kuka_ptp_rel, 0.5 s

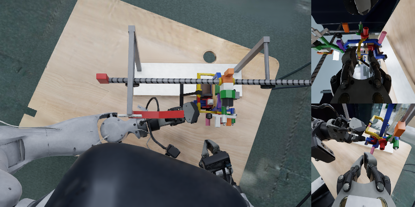R joints -29 -24 -38 -119 -30 34 -35, 275 -121 171, 72 62 -32, 65 -76 1, 0. L joints 71 -62 -25 -86 158 25 -2, 346 -55 176, 56 -83 -1, 0 1 -100, 30. Camera 193 9 1092, 15 6 -99, 37 -93 0

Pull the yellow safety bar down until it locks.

L: PTP_REL {A1 -0.99, A2 -2.48, A3 1.85, A4 7.19, A5 -0.29, A6 4.83, A7 0.46}
L: GRIP(30.4)
